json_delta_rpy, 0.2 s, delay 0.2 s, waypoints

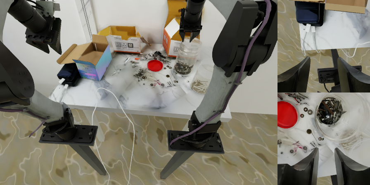R 384 -218 221, 47 -15 -87, -15 -98 9, 27. L 230 311 238, 45 -5 -89, -8 -100 1, 46. Camera -217 -28 571, 62 2 -78, 5 -100 2

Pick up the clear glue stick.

{"right": {"position": {"x": -38.7, "y": 18.6, "z": -143.0}, "rotation": {"roll": -10.8, "pitch": 9.6, "yaw": 34.6}, "grip": 0.32}, "left": {"position": {"x": -0.5, "y": -0.4, "z": -0.9}, "rotation": {"roll": 0.4, "pitch": 0.1, "yaw": -0.1}}}
